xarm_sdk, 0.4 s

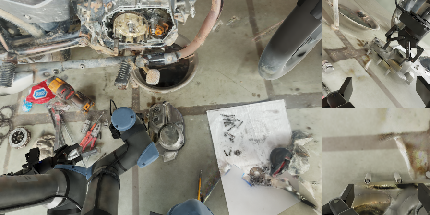R 387 23 85, 0 0 -100, 97 23 0, 88. L 253 258 154, 66 -71 -25, -49 -66 58, 88. Camera 290 -176 944, 26 16 -95, 21 -97 -10
right.set_servo_cartesian([386.5, 22.5, 84.5, 179.9, 0.1, 103.1])
right.set_gripper_position(850)
left.set_servo_cartesian([253.0, 257.9, 153.6, 113.6, -51.0, 24.0])
left.set_gripper_position(850)

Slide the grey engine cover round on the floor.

right.set_servo_cartesian([384.5, 25.4, 39.2, 180.1, 0.2, 103.0])
left.set_servo_cartesian([252.9, 257.6, 153.6, 113.6, -51.0, 24.1])
